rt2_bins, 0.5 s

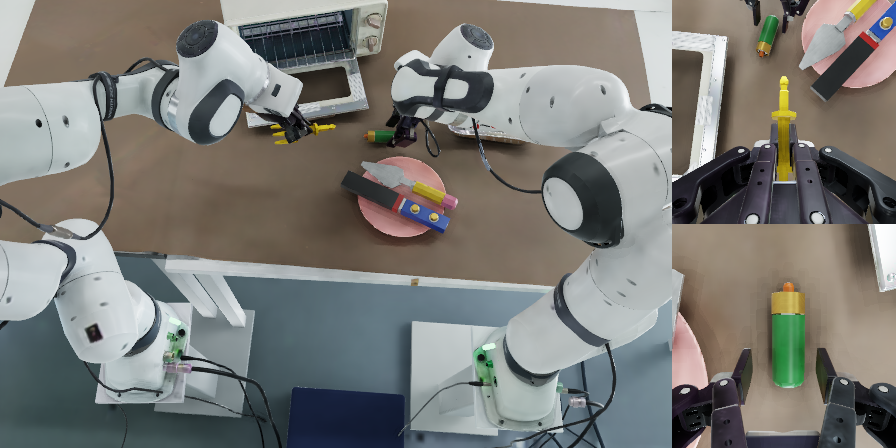R 467 -105 23, -4 34 -94, 100 5 -3, 52. L 373 84 171, 15 -42 -90, -94 -34 0, 12. Camera -223 -1 1111, 38 1 -92, 7 -100 2

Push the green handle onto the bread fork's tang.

0 128 130 121 128 128 128 104 128 128 128 128 128 128 255
